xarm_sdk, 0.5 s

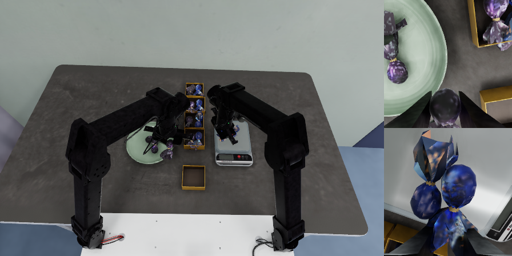R 367 -124 64, -2 0 -100, -92 -39 2, 22. L 311 73 93, -1 0 -100, -22 -98 0, 27. Camera -105 -11 827, 55 0 -83, 1 -100 0
right.set_servo_cartesian([366.9, -124.0, 64.1, 178.9, 0.2, -67.1])
right.set_gripper_position(213)
left.set_servo_cartesian([311.1, 73.3, 92.6, 179.8, 0.5, -12.7])
left.set_gripper_position(259)

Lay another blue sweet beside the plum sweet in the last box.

right.set_servo_cartesian([364.5, -122.6, 99.6, 178.9, 0.3, -57.8])
right.set_gripper_position(18)
left.set_servo_cartesian([257.3, 21.5, 84.4, 180.5, 0.0, -5.3])
left.set_gripper_position(160)
